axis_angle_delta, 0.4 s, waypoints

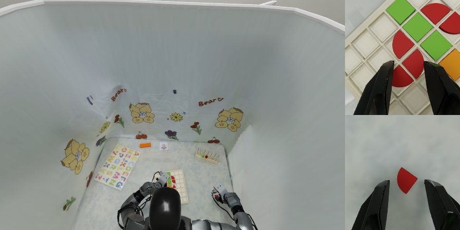R 202 -320 26, 28 21 -94, 58 -81 0, 37. L 277 44 19, 49 -27 -83, -58 -81 -8, 32. Camera -47 -3 1096, 66 1 -75, 3 -100 2

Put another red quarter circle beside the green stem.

right position: -0.1 0.0 -1.2; rotation: -0.33 0.19 0.93 0.3; gripper: 3.8
left position: 0.2 0.2 0.3; rotation: 0.56 -0.64 0.53 0.5; gripper: 3.1
